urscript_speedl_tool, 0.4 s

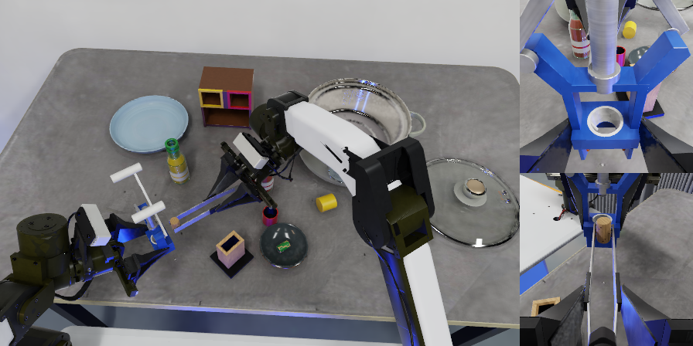R -73 596 362, -75 43 -51, -56 0 83, 27. L -176 609 289, 75 42 51, 56 0 -83, 46. Camera 726, 1 81 58, 100 -1 0

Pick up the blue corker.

speedl(in_tool([0.001, 0.001, -0.001, 0.01, 0.00, 0.00]), a=5) # right
rq_move(255) # right
speedl(in_tool([0.000, 0.000, 0.000, 0.00, 0.00, 0.00]), a=5) # left
rq_move(255) # left
